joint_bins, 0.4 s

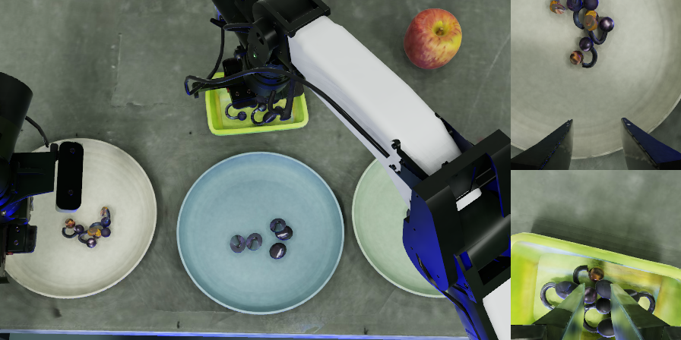R joints 37 141 126 -63 0 19, 429 7 28, 15 11 -98, 29 -95 -7, 16. L joints -10 84 58 -63 -1 76, 240 263 76, -1 0 -100, -100 -6 1, 30. Camera 26 6 866, 34 0 -94, 3 -100 1

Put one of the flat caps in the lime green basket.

136 101 113 108 128 123 110 128 128 128 128 128 128 85
